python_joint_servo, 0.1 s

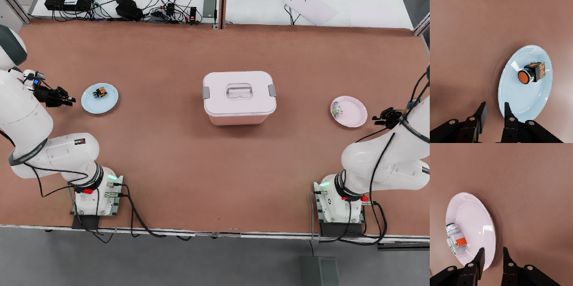R joints -17 16 -35 -142 57 123 -63, 335 -759 64, 34 52 -79, -45 -64 -62, 28. L joints 18 18 25 -135 -51 121 60, 383 729 62, 22 -58 -79, 31 -72 62, 28. Camera -271 25 1118, 40 -1 -92, 3 -100 2
right.servo_j([-0.288, 0.277, -0.612, -2.476, 0.993, 2.141, -1.098])
right.gripper.move(0.028)
left.servo_j([0.318, 0.317, 0.439, -2.362, -0.889, 2.119, 1.050])
left.gripper.move(0.028)

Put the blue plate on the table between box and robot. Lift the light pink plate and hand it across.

right.servo_j([-0.304, 0.296, -0.606, -2.456, 1.019, 2.115, -1.128])
left.servo_j([0.334, 0.333, 0.434, -2.342, -0.914, 2.093, 1.080])
